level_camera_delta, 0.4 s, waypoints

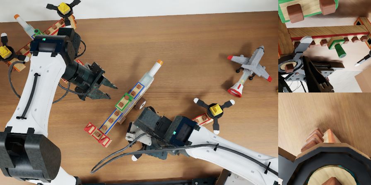R 35 769 125, -24 97 6, 26 1 97, 55. L -92 654 260, 64 76 -14, 59 -37 71, 28. Camera 893, -1 93 36, 100 1 0

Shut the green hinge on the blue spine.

R501503499500500500525 L500500500500500500501
